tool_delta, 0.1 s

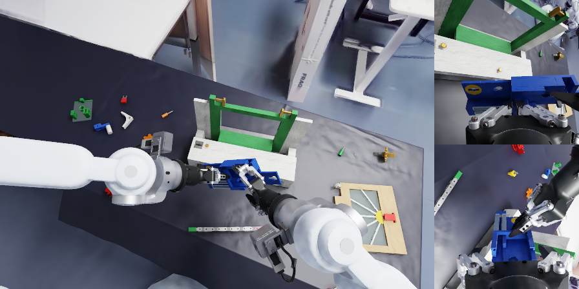R 59 655 219, -39 72 57, -41 -69 59, 90. L 27 694 243, 66 72 23, 75 -63 -21, 6. Camera 898, 0 90 44, 100 0 0

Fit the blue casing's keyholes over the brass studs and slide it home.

R500501518500500500500 L500500500500500500494
